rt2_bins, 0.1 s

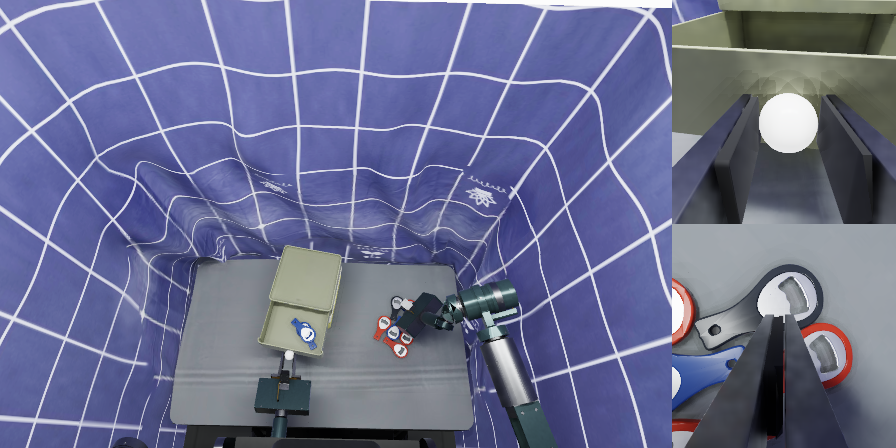R 498 -262 50, 43 25 -87, 72 -67 17, 0. L 293 128 179, 97 -3 -25, -3 -100 0, 27. Camera 74 -3 1414, 49 0 -87, 2 -100 1

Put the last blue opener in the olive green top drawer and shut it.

0 127 130 129 128 128 128 255 128 128 128 128 128 128 255
